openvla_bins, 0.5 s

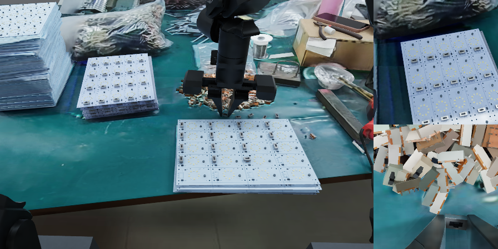R 87 -28 565, 0 75 66, 99 9 -10, 11. L -205 -228 404, 2 -1 100, 100 2 -2, 86. Camera 364, 0 -75 -66

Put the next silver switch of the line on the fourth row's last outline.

154 120 62 128 105 108 28 128 128 128 128 128 128 255
